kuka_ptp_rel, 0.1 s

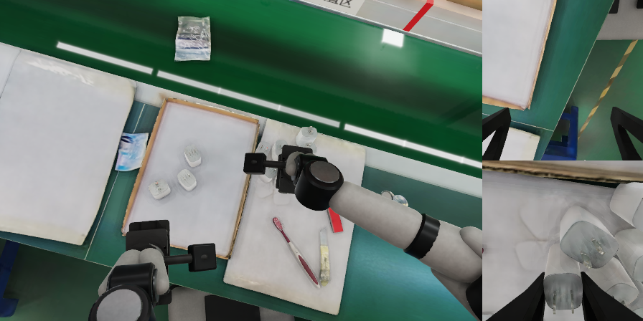R joints -47 31 -65 -95 -10 63 -60, 454 -113 63, 0 0 -100, 98 -22 0, 30. L joints -53 73 -75 -141 -7 57 -57, 302 179 148, 0 0 -100, -100 1 0, 89. Camera 304 88 796, 26 -13 -96, -10 -99 11

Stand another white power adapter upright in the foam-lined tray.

R: PTP_REL {A1 -1.57, A2 0.74, A3 -0.07, A4 -1.32, A5 0.65, A6 0.72, A7 -1.25}
R: GRIP(0.0)
